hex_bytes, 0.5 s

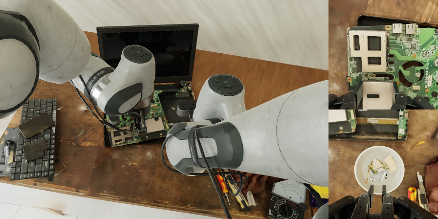R 152 754 328, 0 100 0, 99 0 13, 19. L -28 809 455, -1 100 0, -25 0 97, 53. Camera 845, 6 83 55, 100 -8 0

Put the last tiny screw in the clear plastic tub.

800800800800800800C90807809898800800800D95
